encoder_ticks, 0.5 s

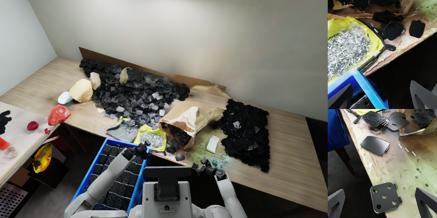R joints 25 -36 -6 108 -14 -19 41, 441 -299 92, 59 59 -55, 70 -71 -1, 89. L joints 12 45 -30 -116 29 51 21, 524 108 201, 44 -57 -70, -79 -61 -1, 72. Camera -64 31 1389, 65 -4 -76, -2 -100 3
2337,1642,1980,3280,1889,1833,2518,89,2180,2555,1705,731,2377,2625,2289,72

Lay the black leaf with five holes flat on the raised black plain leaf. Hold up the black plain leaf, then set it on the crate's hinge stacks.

2292,1585,2016,3215,1890,1880,2602,84,2381,2541,1471,856,2325,2499,2427,72
